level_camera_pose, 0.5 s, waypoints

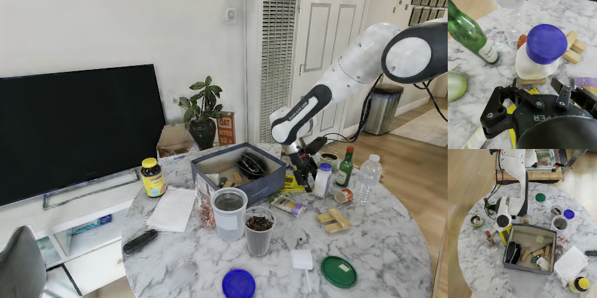R 340 548 716, 41 84 -36, -64 -1 -77, 89. Camera 577, -2 45 89, 100 5 0
R585637429541584464436499423089

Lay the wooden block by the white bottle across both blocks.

R584633433541585466437500422088
